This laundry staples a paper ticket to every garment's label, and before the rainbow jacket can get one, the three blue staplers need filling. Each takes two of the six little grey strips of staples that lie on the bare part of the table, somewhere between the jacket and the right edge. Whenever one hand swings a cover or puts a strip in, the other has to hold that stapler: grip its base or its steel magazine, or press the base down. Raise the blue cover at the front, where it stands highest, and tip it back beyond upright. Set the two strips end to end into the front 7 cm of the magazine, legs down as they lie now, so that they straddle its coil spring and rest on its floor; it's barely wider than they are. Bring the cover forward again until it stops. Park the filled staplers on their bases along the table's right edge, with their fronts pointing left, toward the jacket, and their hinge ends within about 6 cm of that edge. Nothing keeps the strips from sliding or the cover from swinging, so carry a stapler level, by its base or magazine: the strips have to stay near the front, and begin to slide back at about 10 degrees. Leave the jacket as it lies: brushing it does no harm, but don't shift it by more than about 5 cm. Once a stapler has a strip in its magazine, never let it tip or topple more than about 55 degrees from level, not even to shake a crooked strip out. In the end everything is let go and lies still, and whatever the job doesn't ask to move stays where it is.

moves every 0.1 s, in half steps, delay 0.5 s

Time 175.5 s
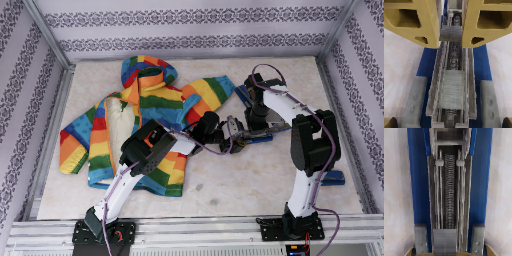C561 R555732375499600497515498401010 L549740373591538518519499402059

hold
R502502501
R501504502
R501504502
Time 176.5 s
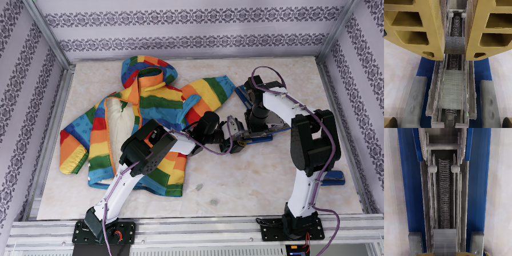C561 R555733375499600498514498401010 L549740373591538518519499402059

hold
R501500502500500500514
R501500502500500500511
R501500502500500500508
hold
R503498497
R503496497
R503496497
R503496497
R506468498
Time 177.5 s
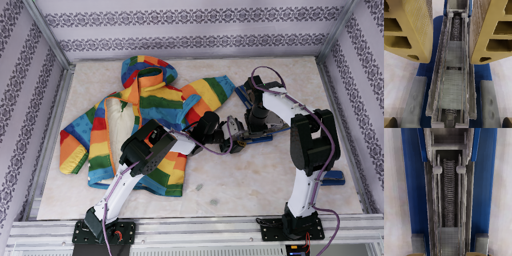C561 R555734375498600498514498401021 L549740373591538518519499402059

R508440498
R519396501512500507540
R528362502527500513540
R552342502535500515524
R566330506540500518500
R573366506531496514500
R572406504519492509500
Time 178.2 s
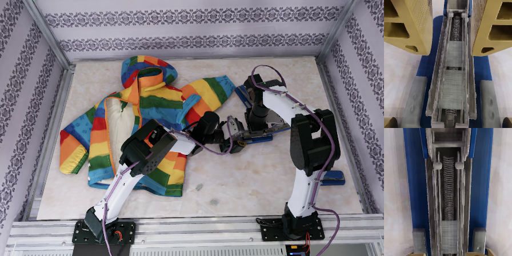C561 R554730376498600498514498401038 L549740373591538518519499402059

R571434501510490507500
R543450498508488506500
R542476503504488507500
R545502504498488507500
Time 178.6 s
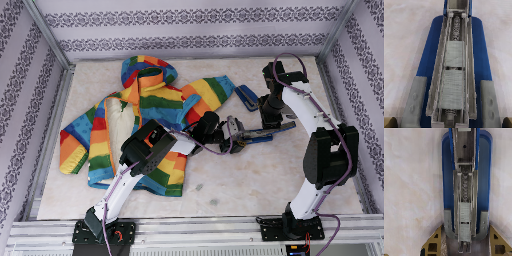C561 R566709378494598516509517402061 L549740373591538518519499402059

R558518506493488506500
R546518508495490505500
R533530507490490507500
R523542508486488510500
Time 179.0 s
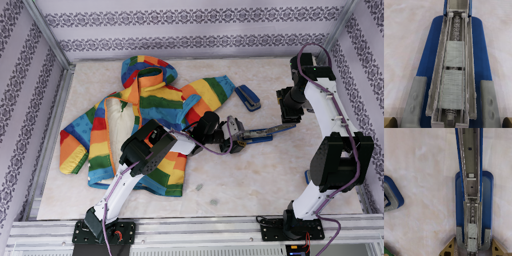C561 R577704379494598518509518402061 L549740373591538518519499402059

R526556509481490514500
R521546507485492513500
R514536504488492516500
R501526504493492519500
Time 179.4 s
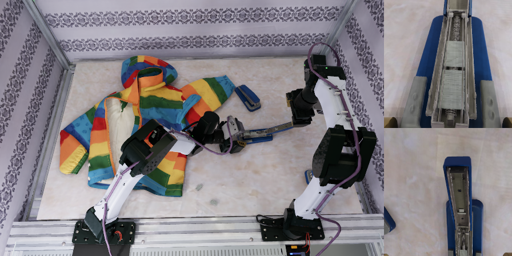C561 R587710379493599512510513401061 L549740373591538518519499402059

R499524504494492523500
R499526502494494523500
R497514503495496520500
R493506504500496521500
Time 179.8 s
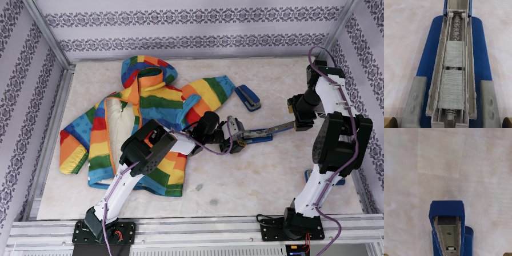C561 R591721379489599500512501401061 L549740373591538518519499402059

R491502505500496523500
R491502505500498523500
R490506503500498523500
R490506503501498525500
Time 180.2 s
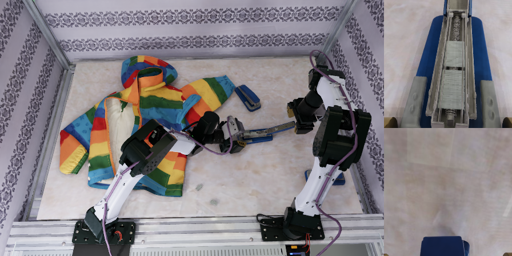C561 R592727379482598494514496401061 L549740373591538518519499402059

R488504503501498525500
R490500503500498521500
R490494503501498516500
R490488503504498513500
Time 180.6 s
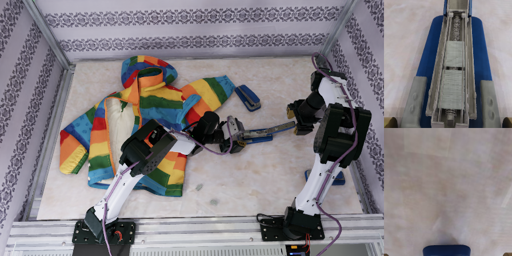C561 R592730379476597493514496401061 L549740373591538518519499402059

R490484503503500512500
R492486500503500510500
R494486500503500510500
R494486500502500508500
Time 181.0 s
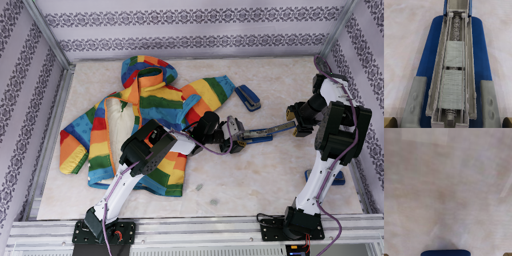C561 R592732379470595492515496401061 L549740373591538518519499402059

R496488501
R496490501
R498494501
hold
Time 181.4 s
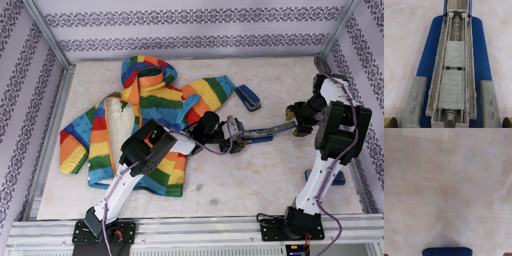C561 R591732379467594493515498401061 L549740373591538518519499402059

hold
hold
hold
R502498501499500498460
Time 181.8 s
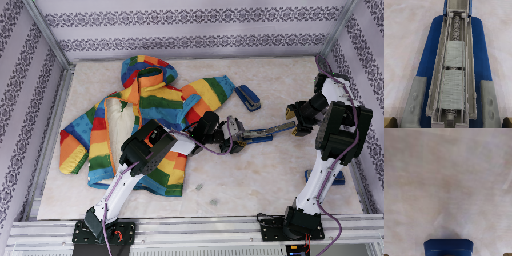C561 R590731380465593493515498401061 L549740373591538518519499402059

R502498501499500498460
R502498501499500498478
R501500502
hold
hold
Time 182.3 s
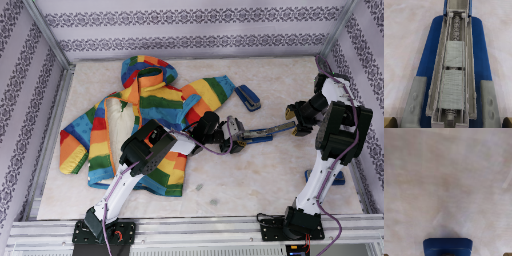C561 R590731379464593493515498401044 L549740373591538518519499402059

R501500502500500500507
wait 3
R492476500
R483452499
R462434496
R446422494
R426420490506498498500
R406416483507498502500 L499502496
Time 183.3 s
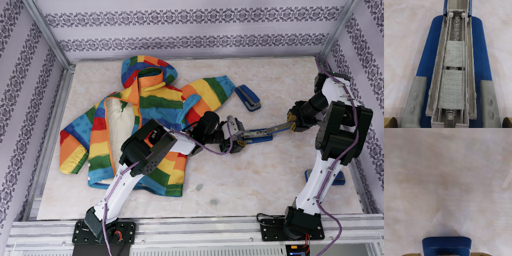C561 R590730379464593492515498401025 L549740374591538518520499402059

R415426479506496507500 L501502496
R404444475503496512500 L502502493
R397460473499498513500 L502502493
R408468476500498515500 L502502493
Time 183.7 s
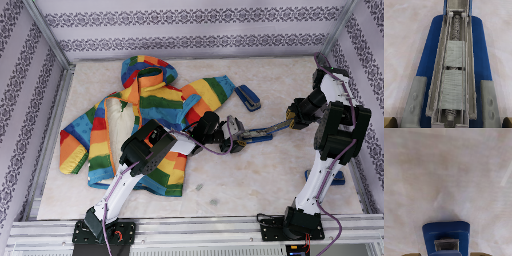C561 R587725380468594491513495401025 L548740374590539519521499402059

R392482472500496515500 L502502493
R388498472501498516500 L502502491
R403504474501498516500 L502502491
R399522475499498517500 L502502493
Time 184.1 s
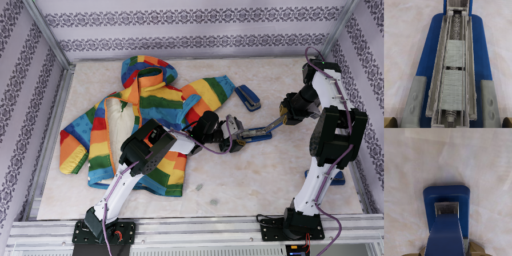C561 R579718379471596493513497401025 L548740375590538519521499402059

R402540476496500516500 L502502493
R417538478496500516500 L502502491
R423554478496500514500 L502502493
R432568482495504512500 L502502493
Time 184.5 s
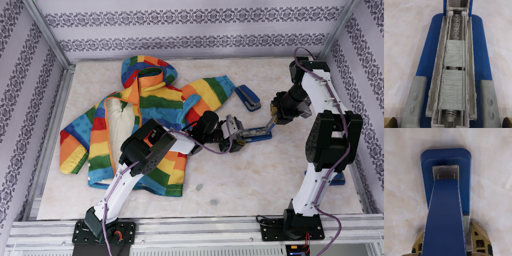C561 R568715378472596495514499401025 L548740375590538519521499402059

R448564486496504509500 L502502493
R466568489497504505500 L502502493
R479570491499504502500 L502502493
R485574492 L502502493
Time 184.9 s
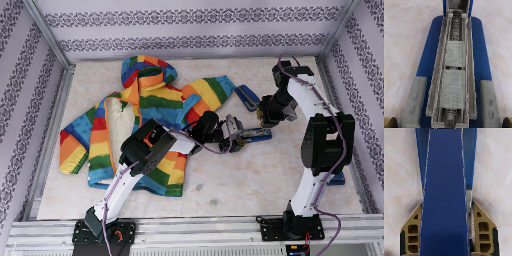C561 R557718376469595494517499401025 L548740375590538519521500402059

R491570492 L502502493
R498568494 L502502493
R502568493 L500502494
R507570494 L502502493
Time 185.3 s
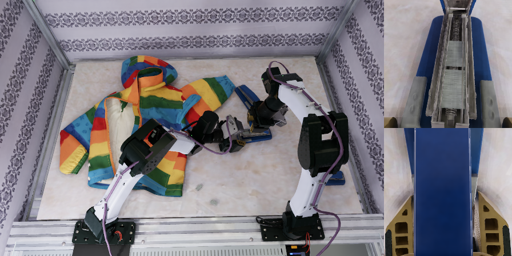C561 R550724375465593494516500401025 L548740375590538519520501402059

R509570493496500495500 L501502496
R510568493496500495500 L501502496
R510566493496500495500 L501502496
R512566492498500492500 L501502496
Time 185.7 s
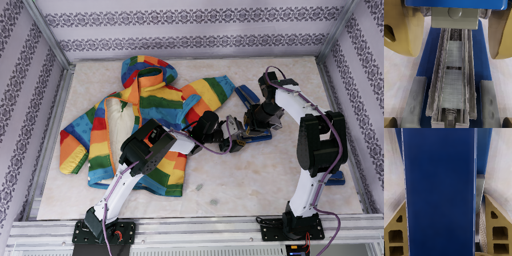C561 R548728375463593495515501401025 L548740375590538519520501402059

R514562492498500492500 L501502496
R514556492498500492500 L501502496
R516552491497500490500 L501502496
R516550491497500490500 L501502496
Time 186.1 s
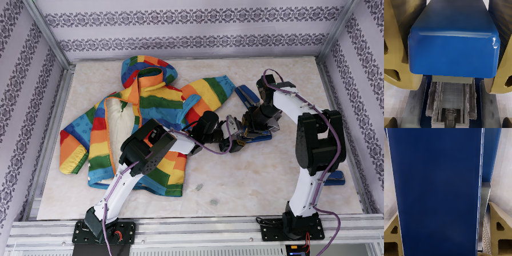C561 R547731375461592494515500401025 L548740374590538519520500402059

R516550491497500490500 L501502496
R516550491497500490500 L501502496
R516548491497500490500 L501502496
R517542493497500490500 L501502496
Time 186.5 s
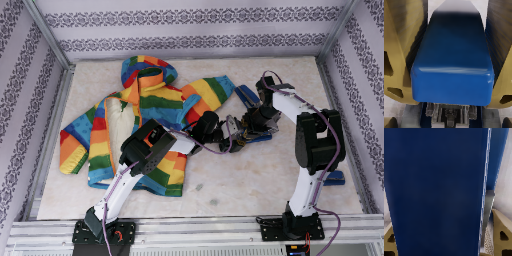C561 R546733375461592494515500401025 L548740374590538519521499402059

R517530493497500490500 L501502496
R517528493497500490500
R515514496497500490525
R512500499497500490525 L501502496
